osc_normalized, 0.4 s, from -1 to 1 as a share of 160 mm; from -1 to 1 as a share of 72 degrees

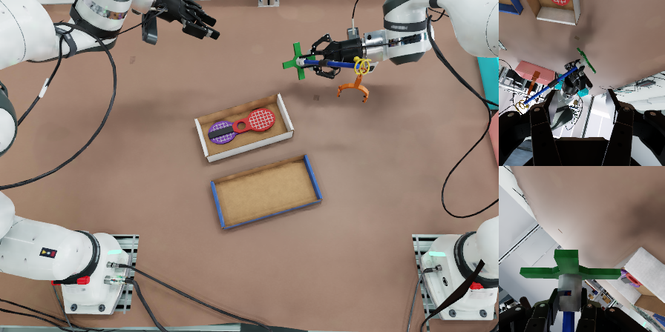R 587 -106 149, 0 96 -28, -72 -19 -67, 29. L 583 153 309, 0 -77 -64, 94 22 -27, 62. Camera -65 22 1036, 33 4 -94, 1 -100 -4

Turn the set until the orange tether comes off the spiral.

[-0.014, 0.042, 0.147, 0.025, -0.227, 0.025, 1.00, 0.000, 0.000, 0.000, 0.000, 0.000, 0.000, -0.40]
